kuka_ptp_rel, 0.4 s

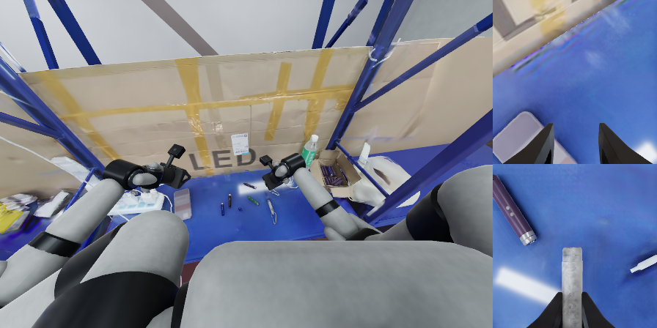R joints -2 11 -26 -109 3 78 -11, 507 -35 60, 33 26 -91, 53 -85 -6, 11. L joints 29 69 34 -137 58 53 -14, 460 307 175, 58 -28 -77, -42 -91 1, 27. Torso joints 696. Base. Camera 66 62 652, 70 1 -72, 0 -100 -1

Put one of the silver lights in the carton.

R: PTP_REL {A1 0.32, A2 0.81, A3 0.18, A4 -1.80, A5 0.41, A6 0.69, A7 0.00}
R: GRIP(0.0)
L: GRIP(25.9)
